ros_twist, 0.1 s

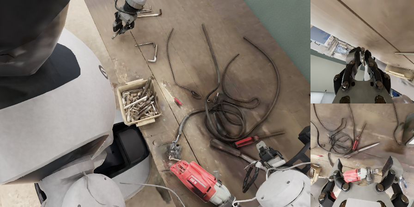R 460 -348 220, 55 14 -82, 26 -97 1, 120. L 257 378 39, -55 1 -84, 48 -81 -33, 9. Camera 145 -233 775, 14 30 -94, 91 -42 0

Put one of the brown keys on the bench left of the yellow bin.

right_twist: {linear: {x: 0.000, y: 0.000, z: 0.000}, angular: {x: 0.00, y: 0.00, z: 0.00}}
right_gripper: {position: 0.120}
left_twist: {linear: {x: 0.002, y: -0.004, z: -0.032}, angular: {x: 0.00, y: 0.00, z: 0.00}}
left_gripper: {position: 0.000}
